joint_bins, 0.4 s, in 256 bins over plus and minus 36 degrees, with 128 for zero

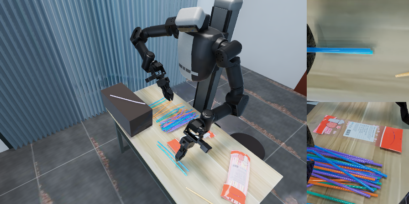R joints -67 -57 98 -131 -136 20 -33, 228 21 178, -5 64 -76, 21 -74 -64, 20. L joints 8 23 4 -103 114 -7 64, 437 366 33, 45 3 -89, 89 7 45, 6. Camera 892 769 997, -43 -63 -65, -83 56 0

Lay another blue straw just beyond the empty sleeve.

128 128 128 128 128 128 128 57 127 128 127 135 128 131 121 58
